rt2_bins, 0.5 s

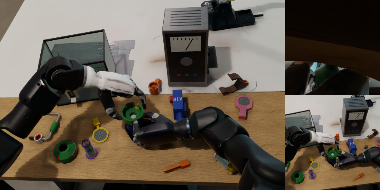R 453 20 25, 56 75 -35, -83 53 -19, 49, tips -18 68 182, -20 138 190, -26 87 129, -44 91 126, -64 96 121. L 455 26 74, -41 -28 -87, 56 -83 0, 62, tips 9 83 159, 8 170 163, 19 114 109, 37 109 105, 54 114 103. Camera 12 -189 710, 60 23 -76, 19 -97 -14

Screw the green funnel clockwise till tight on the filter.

0 128 129 128 128 128 128 255 128 128 128 128 128 128 128 128 128 128 128 128 128 128 128 128 128 128 128 127 128 13 128 128 128 128 128 128 128 128 128 128 128 128 128 128 128
